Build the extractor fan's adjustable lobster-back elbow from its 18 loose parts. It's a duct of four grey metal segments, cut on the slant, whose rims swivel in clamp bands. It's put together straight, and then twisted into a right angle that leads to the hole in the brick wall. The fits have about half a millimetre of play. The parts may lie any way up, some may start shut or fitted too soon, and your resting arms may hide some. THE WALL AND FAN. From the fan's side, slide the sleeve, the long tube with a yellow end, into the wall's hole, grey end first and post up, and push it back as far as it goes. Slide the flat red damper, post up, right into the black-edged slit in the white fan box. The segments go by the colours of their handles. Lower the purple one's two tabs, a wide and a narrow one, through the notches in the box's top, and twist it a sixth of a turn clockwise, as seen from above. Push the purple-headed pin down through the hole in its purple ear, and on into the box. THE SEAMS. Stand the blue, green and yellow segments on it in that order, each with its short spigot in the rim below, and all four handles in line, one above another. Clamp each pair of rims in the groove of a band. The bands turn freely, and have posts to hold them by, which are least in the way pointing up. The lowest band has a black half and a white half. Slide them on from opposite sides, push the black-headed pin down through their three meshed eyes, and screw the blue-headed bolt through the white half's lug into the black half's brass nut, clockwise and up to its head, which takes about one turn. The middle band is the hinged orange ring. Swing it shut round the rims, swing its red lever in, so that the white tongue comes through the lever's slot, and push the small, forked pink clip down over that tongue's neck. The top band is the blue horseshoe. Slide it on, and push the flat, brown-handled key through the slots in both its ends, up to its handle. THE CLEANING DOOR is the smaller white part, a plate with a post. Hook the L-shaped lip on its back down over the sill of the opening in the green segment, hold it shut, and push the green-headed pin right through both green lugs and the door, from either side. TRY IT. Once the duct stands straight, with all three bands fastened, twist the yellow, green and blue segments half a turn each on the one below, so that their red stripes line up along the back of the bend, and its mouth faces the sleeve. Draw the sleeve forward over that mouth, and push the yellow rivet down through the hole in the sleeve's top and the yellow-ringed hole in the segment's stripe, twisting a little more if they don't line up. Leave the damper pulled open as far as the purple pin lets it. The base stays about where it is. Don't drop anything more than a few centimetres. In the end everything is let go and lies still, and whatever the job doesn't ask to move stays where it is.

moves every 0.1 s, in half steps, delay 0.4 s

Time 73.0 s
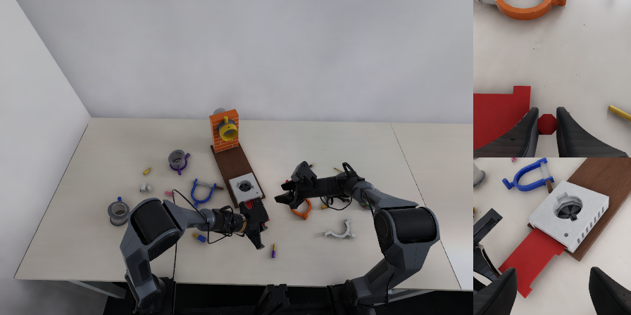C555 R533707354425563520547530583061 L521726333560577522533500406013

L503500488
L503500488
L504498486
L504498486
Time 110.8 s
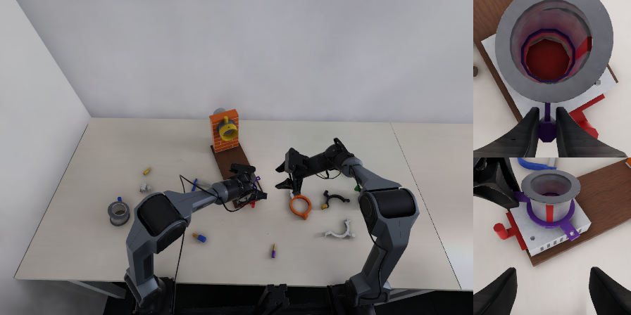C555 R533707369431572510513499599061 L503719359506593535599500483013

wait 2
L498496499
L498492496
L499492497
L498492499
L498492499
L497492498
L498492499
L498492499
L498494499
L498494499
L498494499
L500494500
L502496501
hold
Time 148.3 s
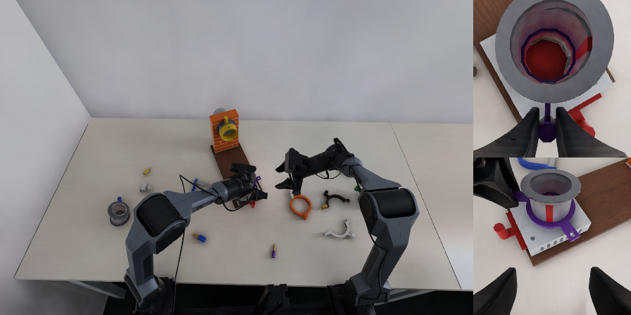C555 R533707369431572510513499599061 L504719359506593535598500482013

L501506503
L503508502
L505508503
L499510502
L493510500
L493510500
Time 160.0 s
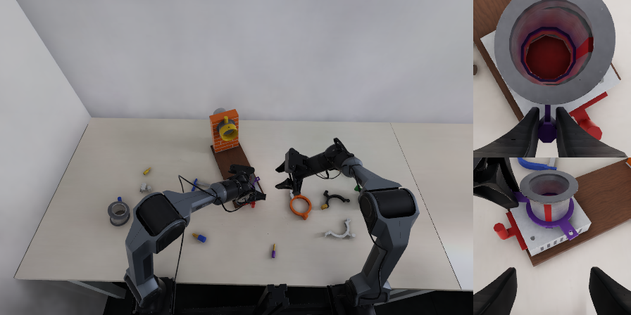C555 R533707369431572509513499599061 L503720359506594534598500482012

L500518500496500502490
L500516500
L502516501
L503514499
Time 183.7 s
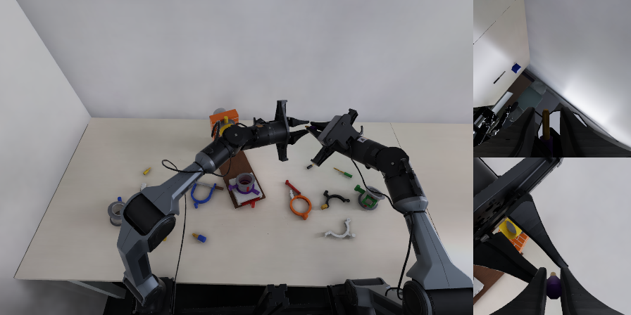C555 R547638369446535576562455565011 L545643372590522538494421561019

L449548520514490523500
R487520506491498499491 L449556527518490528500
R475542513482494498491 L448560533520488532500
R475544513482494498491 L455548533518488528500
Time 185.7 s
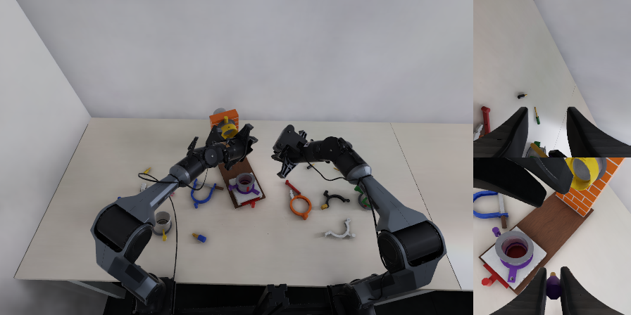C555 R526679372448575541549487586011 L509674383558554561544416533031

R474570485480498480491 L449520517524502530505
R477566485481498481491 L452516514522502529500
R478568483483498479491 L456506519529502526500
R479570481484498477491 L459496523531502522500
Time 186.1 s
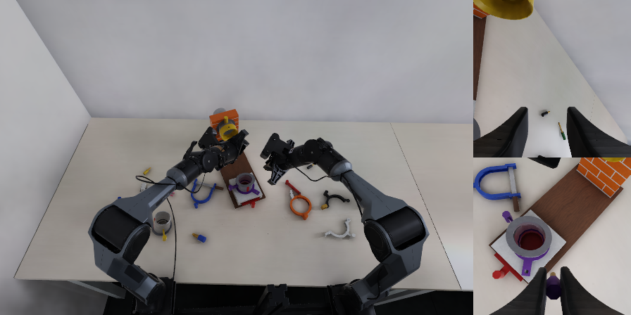C555 R521691370454583530546493588011 L501679385551557565557422525033

R484560485485498479491 L464490522530502520500
R490554489490498482491 L468478524536504518500
R496550495496498488491 L470468528543504518500
R500530500500500493491 L470474521545510522505
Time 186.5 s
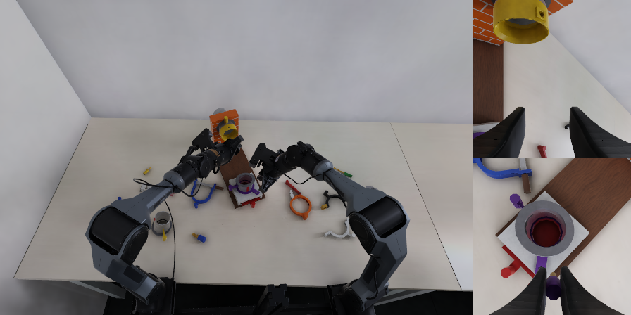C555 R516706366464591519544499590011 L494682387543555571569429513035

R503516502 L471484512542514527505
R503504502 L476502496534518532505
R505502503 L480512487530522534500
R506502502 L483520479527524536500
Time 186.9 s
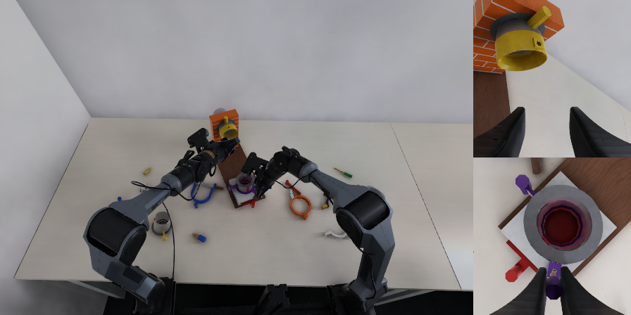C555 R514713364469594515543500590011 L490680390541547579576435499038

R504502500 L485524476525526535500
R504502500 L489526469523528534505
L492528464520532535505
L498530458519534534505
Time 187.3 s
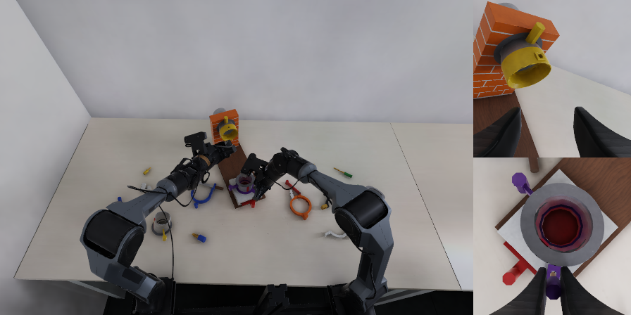C555 R514713364469594516544499590011 L486682388542542580585451482042

L502532453518536531500
L504536446516538530500
L508538441516540527500
L509540434514542526505
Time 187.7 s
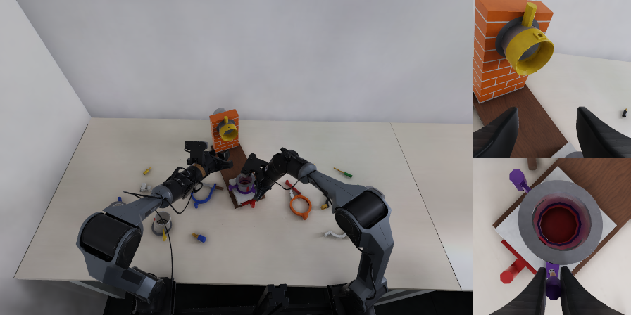C555 R515713364470594516544499590011 L484688383546544577588471463048

L511542428513542525505
L511542424509542523500
L512542419507544519500
L510528440504532512500
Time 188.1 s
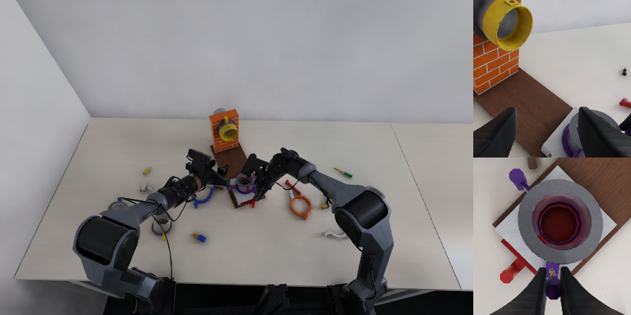C555 R515713364471594516544499590011 L485696372556548568580490442053

L509524442503530509500
L507520445503528507500
L507522445503528507500
L507518452501522506500
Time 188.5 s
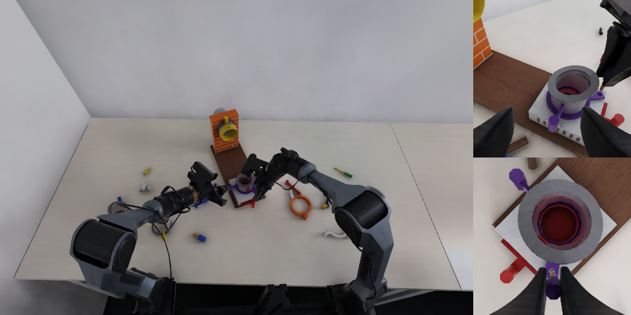C555 R515713364471594516544499590011 L486702362563552558569499427054

L506514458501518503506
L504510464502516501506
L505508467500514500500
L504508472500514500500
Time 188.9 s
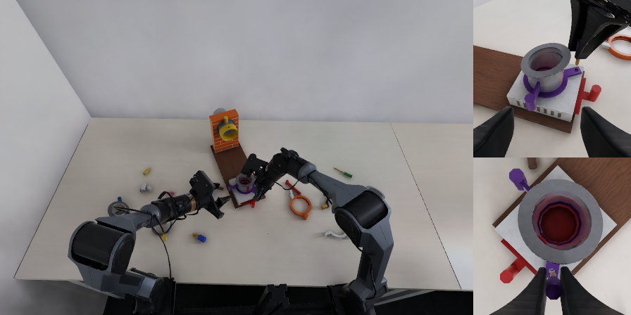C555 R515713364471594516544499590011 L487706354567555550558502419054

L505506474500512500500
L505506474500510500500
L505506474500510500500
L505506477498510499500
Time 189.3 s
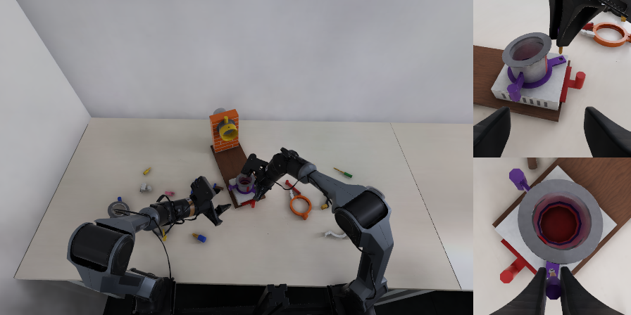C555 R515713364471594516544499590011 L487707350569556545553503415059

L504502483499508497500
L504500486499506497500
L502502489
L502502489
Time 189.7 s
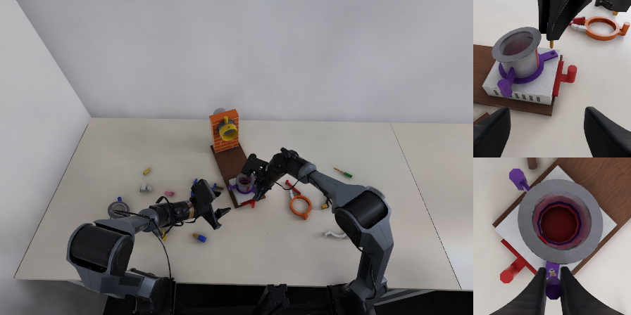C555 R515713364471594516544499590011 L487708347570557543549504413059

L502502489
L503500492
L502500494
hold
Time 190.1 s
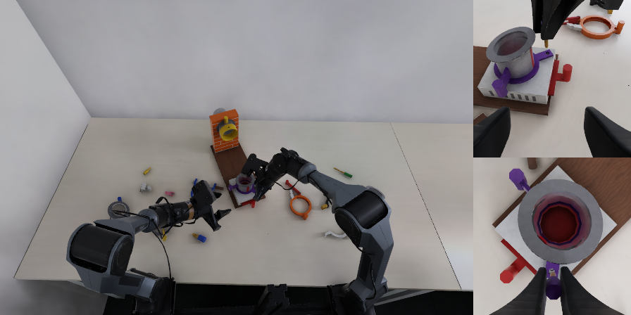C555 R515713364471594516544499590011 L487708347571557542548504413059

hold
hold
hold
hold
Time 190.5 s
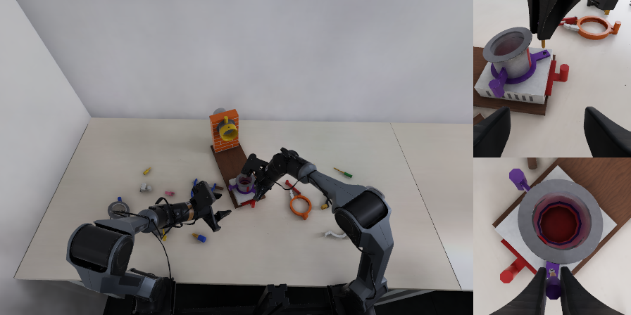C555 R515713364471594516544499590011 L487708346572556541547503412059

R500502500
R500506500497498501491
R500508500
R503510499
R501512498
R500512500
R500512500
R500512500
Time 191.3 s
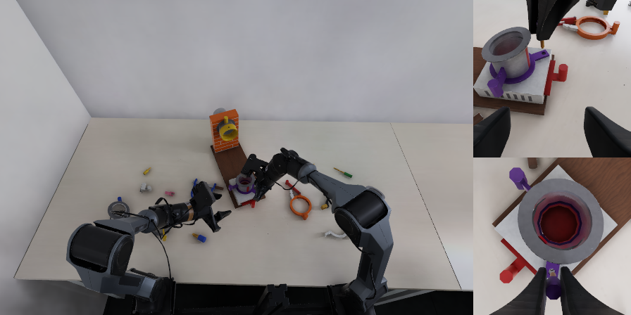C555 R515714364471594516543499590011 L487708346572556541547503412059

R500514500
R499516502
R499512502
R500508500
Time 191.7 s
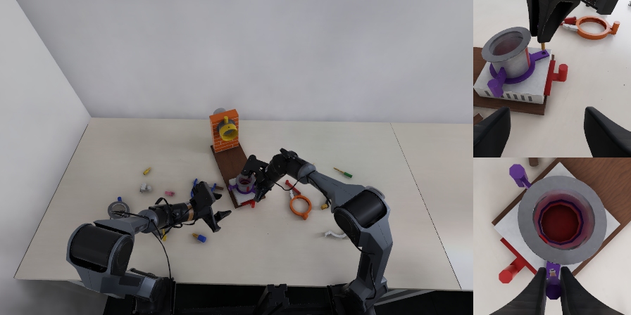C555 R515715364471594515543499590011 L487708346572556541547503412059

R500506500
R500506500
R500504500
hold
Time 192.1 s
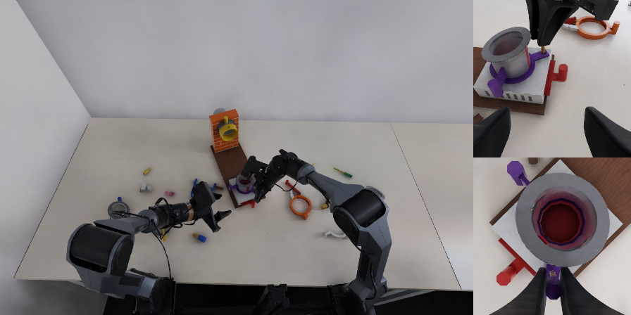C555 R515716364471594515543499590011 L487708346572556541547503412059

hold
hold
hold
hold
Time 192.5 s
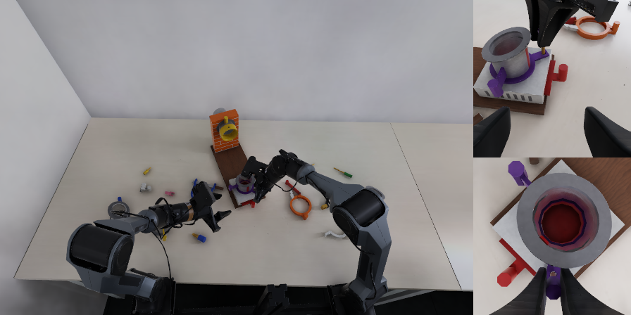C555 R515717364470594515543499590011 L487708346572556541547503412059

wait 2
R500506500
R500512500
R499514502497500501491
R500516500
R500518500
R500516500
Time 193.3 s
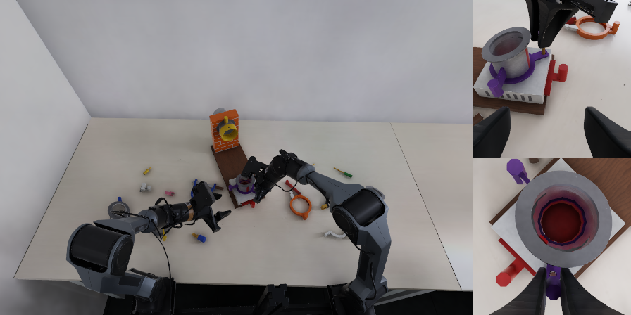C555 R515718364470594515543500590011 L487708346572556541547503412059

R501514498
R502512497
R500510496
R502512494497500498491
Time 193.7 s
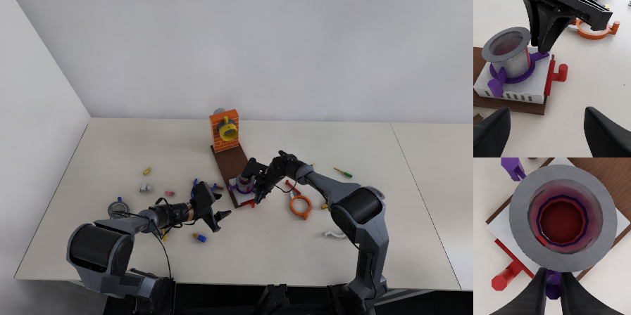C555 R515721364470594514543501590011 L487708346572556541547503412059

R502512494
R503514492
R503510492
R503508492
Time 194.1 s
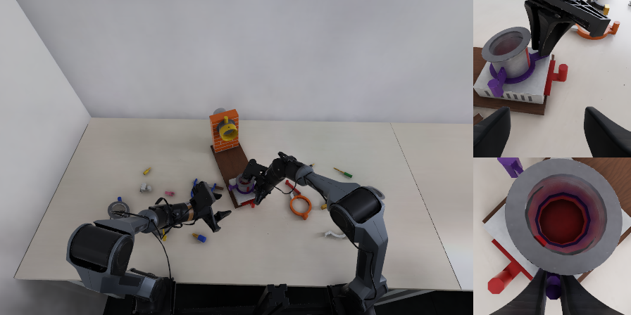C555 R515722364470594514543501590011 L487708346572556541547503412059

R503506492
R503506492
R503506492
R502506494
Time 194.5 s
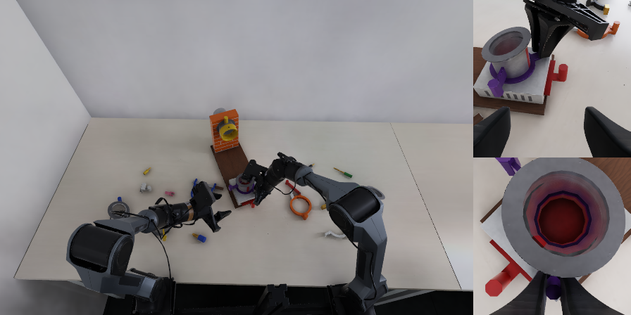C555 R515723364470594514543501590011 L487708346572556541547503412059

R502506494
R502506494
R502504494
R503504495
R502504497
R502504497
R502504497
R501504498
R501504498
R501502498
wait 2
R500498500
R499492502502500501491
R496490502
R497486505503500502491
R497486505503500502514
R497488505503500502510
R497488505503500502507
R495484508
R495484508
R496484509
R496486509
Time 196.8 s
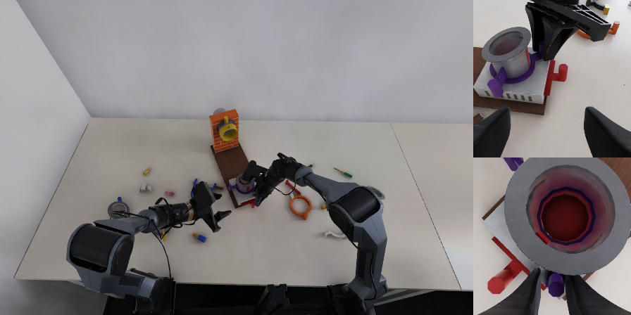C555 R515723363470595513543501590020 L487708346572556541547503412059

R495486508
R496486507
R496488507
R496488507
R496490507
R497492505
R497494505
R498496503
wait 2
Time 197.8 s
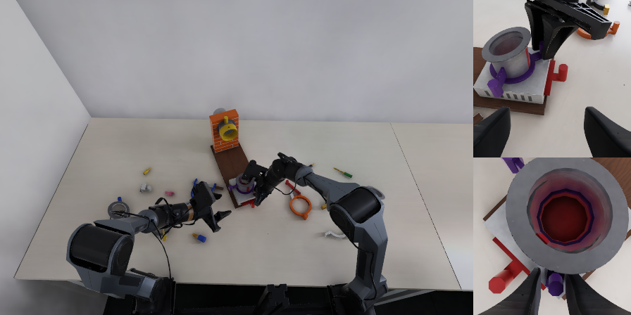C555 R515722364470594513543501590020 L487708346572556541547503412059

hold
R505476496498506503500 L485502526501490506500
R509452489494512506500 L468504553503480509500
R511458490494512506500 L470504550503482509500
R507470490492518509500 L461502560505478510500
R499482490488524511500 L454500568506474513500
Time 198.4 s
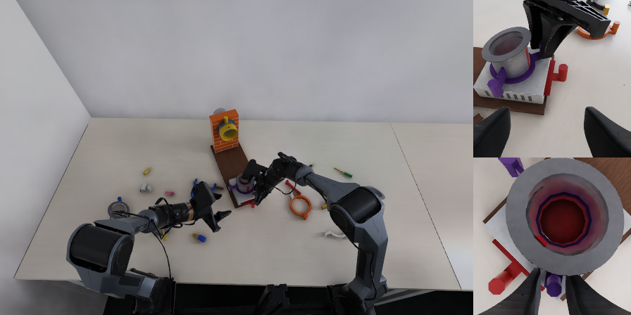C555 R515721364469594514543501590020 L487708346572557541547503412059

R497484486484528514500 L447500575507472514500
R496488483483530515500 L441498576505470515496
R496488483482532517500 L437498576505468515500
R496490483480530516500 L437498571503468514500
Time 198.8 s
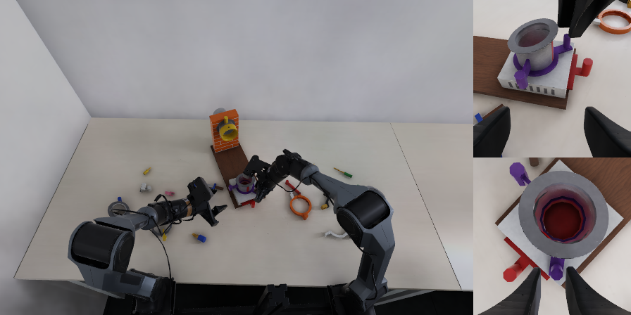C555 R515714363467593515549504587020 L482710354564560549556508417059

R496490483480530516500 L431498570503468514500
R496490483480530516500 L428496568503468514500
R496492483481530514500 L430496564503470514500
R496490483480530516500 L426496559501468513495
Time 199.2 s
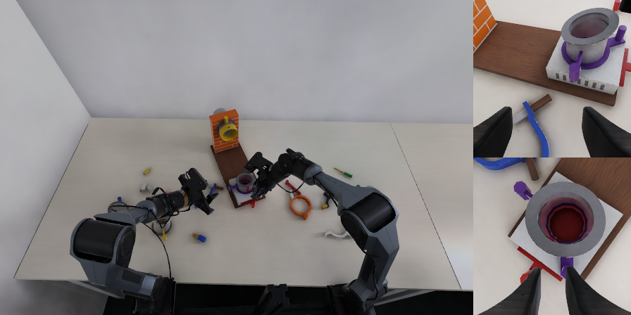C555 R513710361461591514561514578020 L472710365550563559567514427056

R496490483479530515500 L421496556499468513495
R495490485480528516500 L424496551499468513500
R495488485477530516500 L420500543496468514500
R495486482476532518500 L413504534492466516500
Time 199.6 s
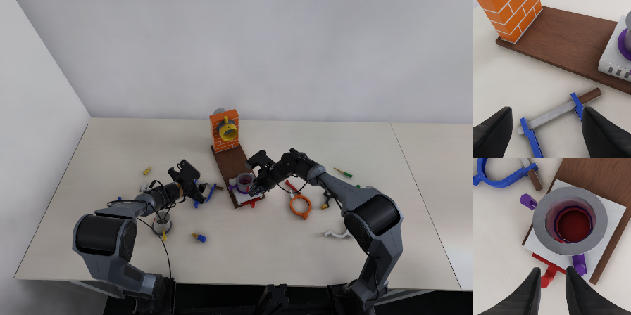C555 R512707360456589513570525568020 L461711374535566566576521439054

R497490486479528515500 L426504526491472513500
R495488485477528516500 L423510512487472516500
R493486486474532519500 L421516501484470518500
R496490488479524515500 L439512499487476516500
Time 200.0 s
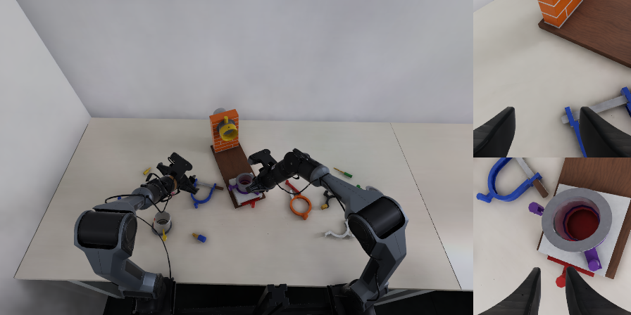C555 R510704358450586512576536554020 L449712381519570569583526451051

R493490488479526515500 L433510497486474515500
R490488489475528517500 L423508498483470515500
R494492491479524515500 L435504498487476513500
R491490492477526516500 L430502498486474510494
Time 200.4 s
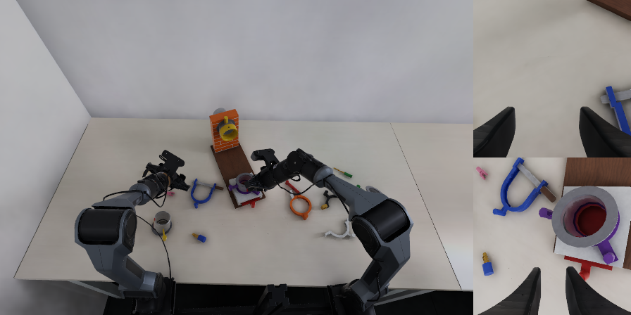C555 R509700357445582512579548538020 L438715381502576565587531461051

R490488493475528517500 L423500500486468507494
R492492495479524515500 L434498503488472507500
R489488498476526515500 L431498496487470506500
R486484500474528519500 L423498493485466505500
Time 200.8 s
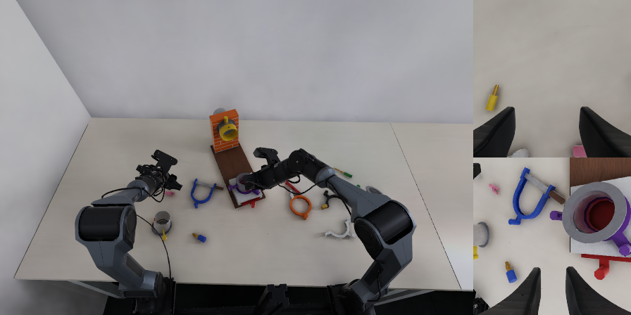C555 R507697356440579511579556524020 L428716380489581558589534469049

R490490501479524515500 L439496494488472504500
R488486504476526518507 L438496486484470502500
R484484506475528520507 L432498480482466502500
R479480510469532523510 L426500471477462499493
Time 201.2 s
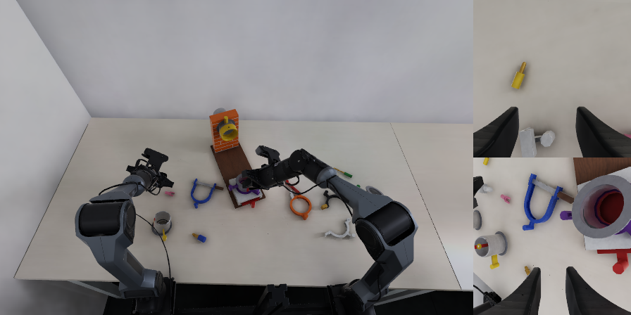C555 R504695356435575511576564507020 L416717380477584549592536481046

R475478513468534524507 L426502464475460498493
R472478518468534524510 L435502458473460494495
R470480521468532524508 L444500454471462493500
R468484524465532525510 L454500449469464489500
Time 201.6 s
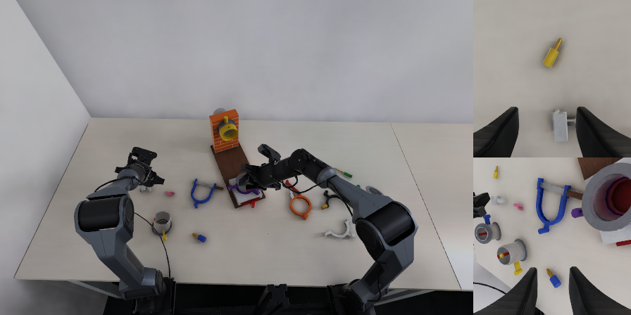C555 R501692356430570511569571489029 L405717377468588536593536494042

R466488526465532525507 L463498447471464486500
R468488527463530524510 L473498447470466483495
R467490529463530524507 L479496448471468482495
R467488529463530524510 L490496465478480486500
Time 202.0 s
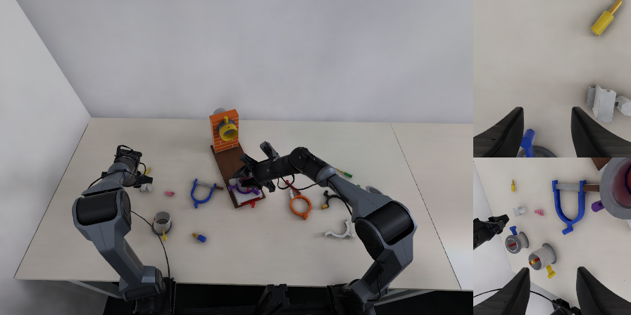C555 R497687359423563513556575466042 L395718370466593516594533508038

R468490527462528525507 L499494480489490491500
R470490528462528525510 L503494492496496495500
R470490528462526525507 L503494499
R479496522472520518500 L503494499
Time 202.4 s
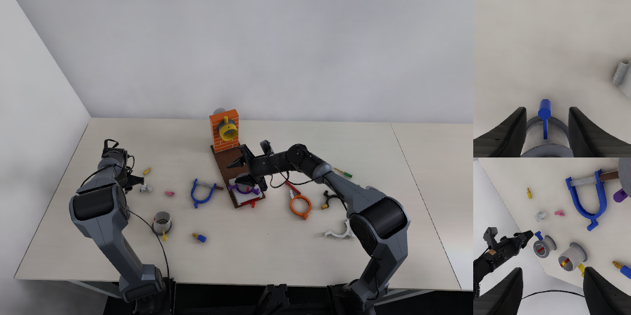C555 R492684363418556515539573444054 L390718363473596497594528520033

R480498520474518514507 L503492499
R483498520476516515507 L501494498
R483498520476516515500 L501496498
R487502516481512511500
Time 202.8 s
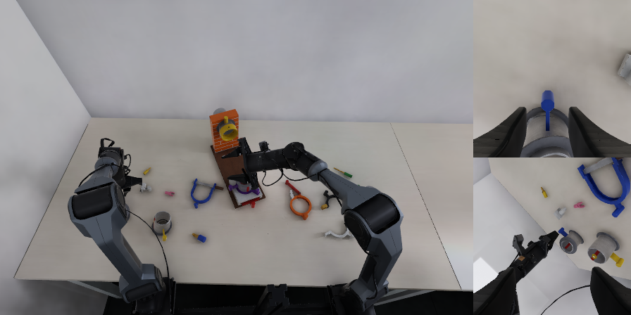C555 R488681367414548518521565427065 L390718362474596495594526521033

R489504514482512510507
R487504513481512511507
R486502515478512512500
R486502517478512512500
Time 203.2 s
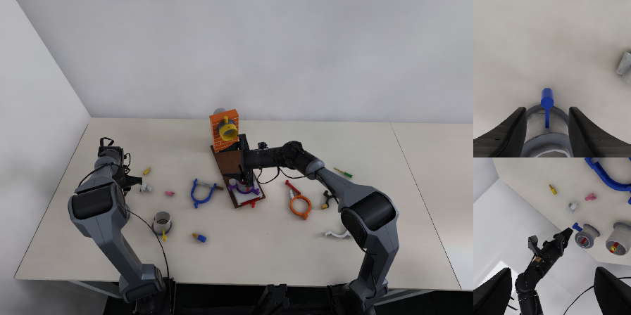C555 R486679369412544520512560421069 L390718362475597494594526521033

R489504514483510508500
R493506510490506505500
R496510507493504503500
R497510505493504503500
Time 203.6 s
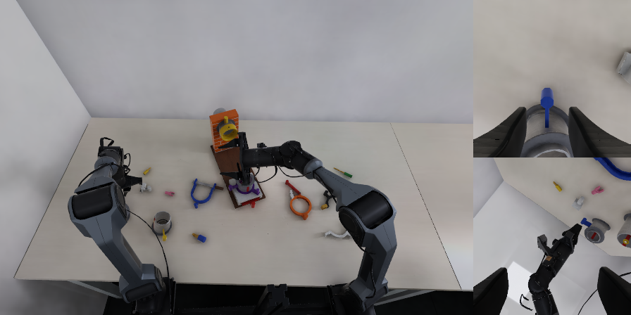C555 R484678371411541521504553415075 L390718362475597494594526521033

R497512505494502501500
R498512503494502501500
R498510503
R499504502
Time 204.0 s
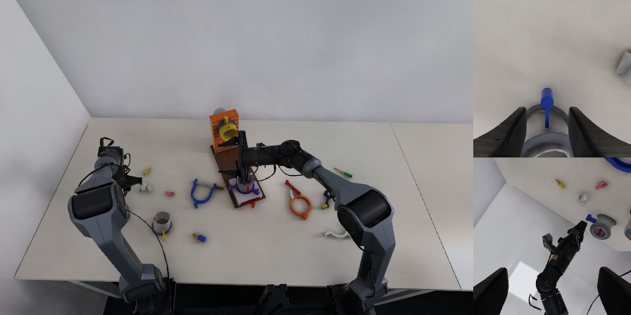C555 R484678372411540521502551414075 L390718362475597494594526521033

hold
hold
hold
L494518498
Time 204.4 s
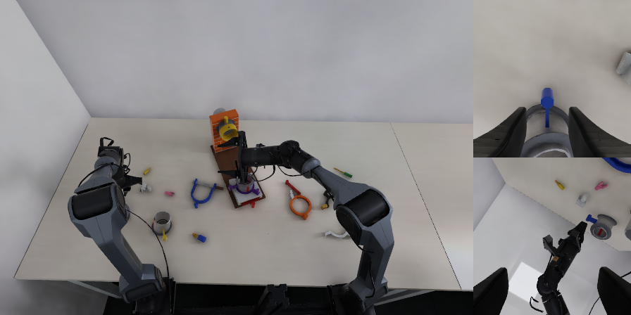C555 R484679372411540521501550413075 L390718362475597494594526521033

L491532496
L491536496
L493544496500500500495
L493542496499500502495
L492538495
L493530496
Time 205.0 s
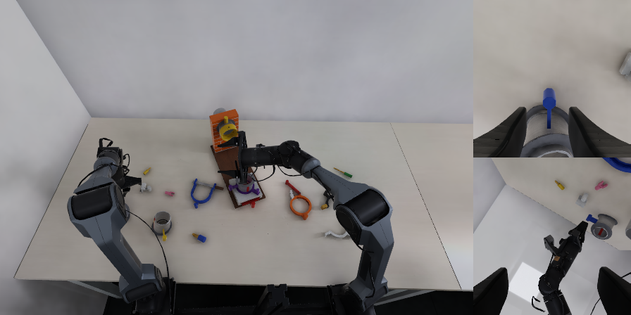C555 R484679372411540521501549413075 L390720361475597495594526522033

L493528496
L493528496
L493530496
L493530496
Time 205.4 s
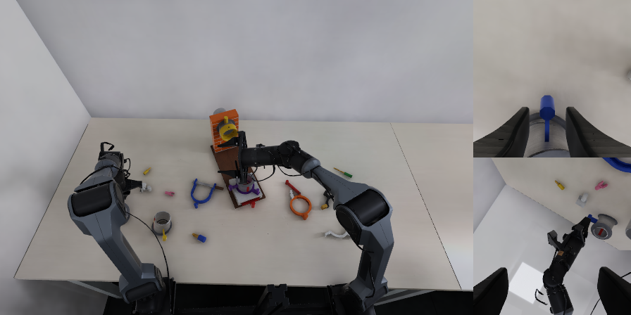C555 R484679372411540521501549413075 L389724361475597495594526522029

L495526497
L498520496
L499516494
L499514494
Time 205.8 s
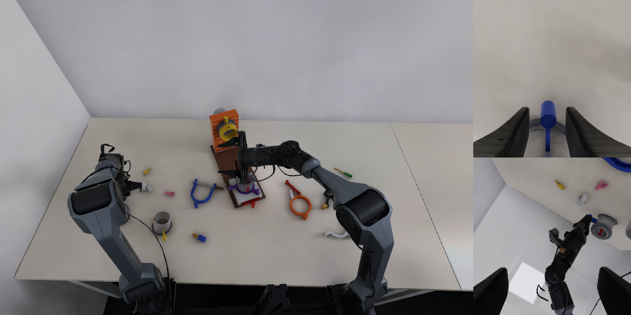C555 R484679372411540521501549413075 L388726361475597495594526522029

L499514494
L499514494
L498512496
L499506497
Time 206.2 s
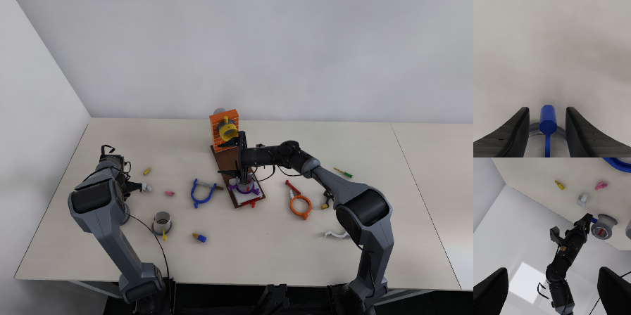C555 R484679372411540521501549413075 L388727361475597495594526522029

hold
hold
hold
L500500500500500500477
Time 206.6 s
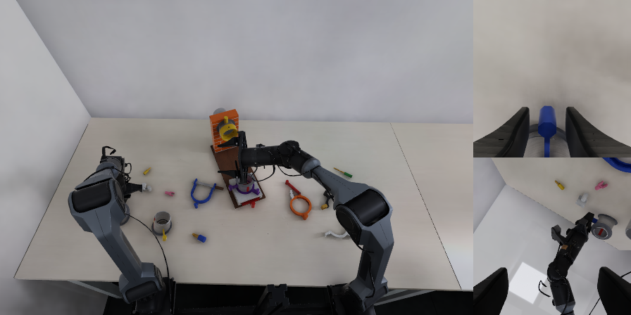C555 R484679372411540521501549413075 L388729360474596494594526522029

L500500500500500500477
L500500500500500500491
L500500500500500500494
L500500500500500500494
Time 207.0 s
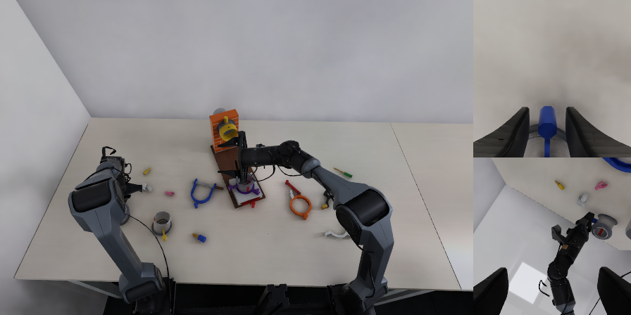C555 R484679372411540521501549413075 L388729360474596494594526522014

L500500500500500500494
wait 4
L510470507504498498490
L520442513506498494490
L543436526514492490490
L564442537520486484490
L568458539521486483490
